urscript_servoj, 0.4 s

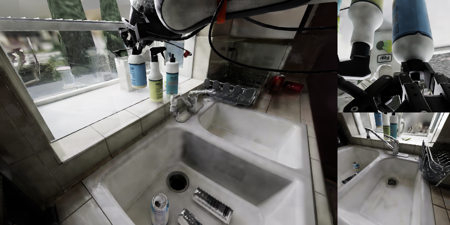R joints 6 27 16 -66 -37 126 44, 815 172 333, 67 -16 -72, 23 97 0, 27. Camera 343 493 400, 58 -62 -52, -73 -69 0
servoj([0.1020, 0.4711, 0.2772, -1.1537, -0.6443, 2.2051, 0.7694])
rq_move(177)

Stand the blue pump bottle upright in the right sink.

servoj([0.0983, 0.4700, 0.2901, -1.1296, -0.6041, 2.1699, 0.7170])
rq_move(238)
